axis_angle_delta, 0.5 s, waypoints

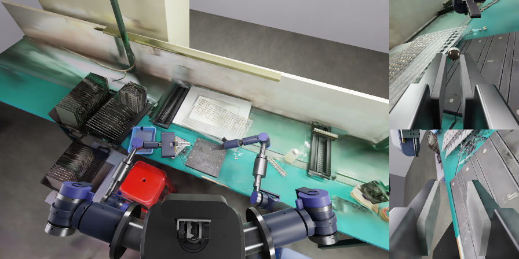R 485 -121 119, -6 90 -42, 44 -36 -82, 20. L 512 47 120, 16 -97 -18, -91 -8 -40, 9. Camera -119 6 1272, 54 0 -84, 3 -100 2

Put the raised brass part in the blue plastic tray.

right position: 0.2 -12.1 -3.2; rotation: -0.96 0.21 -0.16 51.8; gripper: 1.9
left position: 3.4 14.6 -1.4; rotation: 0.56 0.55 0.62 38.0; gripper: 0.4
